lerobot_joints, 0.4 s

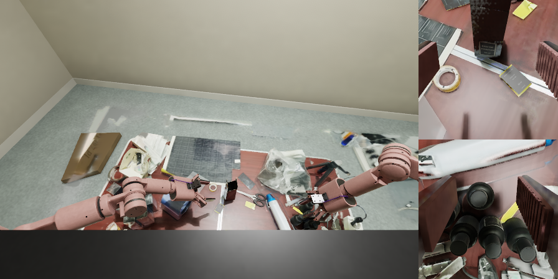R joints -95 33 70 -119 65 70 -45, 271 -364 148, -1 26 -97, 100 1 0, 43. L joints -87 -96 144 -93 -5 40 10, 352 1 133, 20 -71 -67, -96 -28 1, 67. Torso joints 15. Base. Camera 63 0 868, 61 1 -79, 0 -100 -1
{"right_j1.pos": -95.1, "right_j2.pos": 33.5, "right_j3.pos": 69.9, "right_j4.pos": -119.4, "right_j5.pos": 65.5, "right_j6.pos": 69.6, "right_j7.pos": -45.1, "right_grip.pos": 53, "left_j1.pos": -87.0, "left_j2.pos": -95.9, "left_j3.pos": 144.1, "left_j4.pos": -92.7, "left_j5.pos": -5.5, "left_j6.pos": 40.1, "left_j7.pos": 9.8, "left_grip.pos": 83, "t1.pos": 14.9, "forward.pos": 0.0, "left.pos": 0.0, "turn_left.pos": 0.0}

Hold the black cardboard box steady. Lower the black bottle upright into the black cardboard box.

{"right_j1.pos": -99.0, "right_j2.pos": 37.5, "right_j3.pos": 67.6, "right_j4.pos": -110.3, "right_j5.pos": 62.9, "right_j6.pos": 62.3, "right_j7.pos": -54.1, "right_grip.pos": 46, "left_j1.pos": -92.1, "left_j2.pos": -105.5, "left_j3.pos": 142.4, "left_j4.pos": -71.1, "left_j5.pos": -4.8, "left_j6.pos": 29.0, "left_j7.pos": 12.1, "left_grip.pos": 75, "t1.pos": 14.9, "forward.pos": 0.0, "left.pos": 0.0, "turn_left.pos": 0.1}
